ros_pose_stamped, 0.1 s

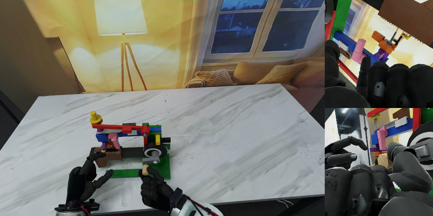R 352 53 153, 86 24 45, 1 -90 45, 15, tips 22 -131 198, 27 -142 195, -1 -111 118, 8 -116 107, 22 -114 97. L 374 181 163, 49 -87 3, 80 46 39, 45, tips -23 128 201, -11 174 196, -10 125 107, -2 127 93, 8 125 80. Camera 77 -4 704, 72 -1 -70, -4 -100 -2
right_pose: {position: {x: 0.3516, y: 0.0525, z: 0.1529}, orientation: {x: 0.482, y: 0.203, z: 0.845, w: 0.107}}
right_gripper: {position: 0.0146}
right_thumb: {thumb_x: 0.0217, thumb_y: -0.1310, thumb_z: 0.1984}
right_index: {index_x: 0.0272, index_y: -0.1421, index_z: 0.1949}
right_middle: {middle_x: -0.0009, middle_y: -0.1115, middle_z: 0.1183}
right_ring: {ring_x: 0.0076, ring_y: -0.1158, ring_z: 0.1072}
right_little: {little_x: 0.0221, little_y: -0.1136, little_z: 0.0965}
left_pose: {position: {x: 0.3743, y: 0.1811, z: 0.1628}, orientation: {x: 0.463, y: 0.522, z: -0.231, w: 0.678}}
left_gripper: {position: 0.0452}
left_thumb: {thumb_x: -0.0232, thumb_y: 0.1280, thumb_z: 0.2015}
left_index: {index_x: -0.0107, index_y: 0.1735, index_z: 0.1959}
left_middle: {middle_x: -0.0105, middle_y: 0.1251, middle_z: 0.1072}
left_ring: {ring_x: -0.0016, ring_y: 0.1269, ring_z: 0.0926}
left_little: {little_x: 0.0083, little_y: 0.1248, little_z: 0.0804}

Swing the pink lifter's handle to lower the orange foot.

right_pose: {position: {x: 0.3507, y: 0.0525, z: 0.1590}, orientation: {x: 0.481, y: 0.199, z: 0.848, w: 0.106}}
right_gripper: {position: 0.0000}
right_thumb: {thumb_x: 0.0213, thumb_y: -0.1309, thumb_z: 0.1987}
right_index: {index_x: 0.0270, index_y: -0.1429, index_z: 0.1954}
left_pose: {position: {x: 0.3744, y: 0.1810, z: 0.1629}, orientation: {x: 0.463, y: 0.521, z: -0.232, w: 0.678}}
left_gripper: {position: 0.0442}
left_thumb: {thumb_x: -0.0232, thumb_y: 0.1277, thumb_z: 0.2015}
left_index: {index_x: -0.0108, index_y: 0.1737, index_z: 0.1960}
left_little: {little_x: 0.0083, little_y: 0.1248, little_z: 0.0803}
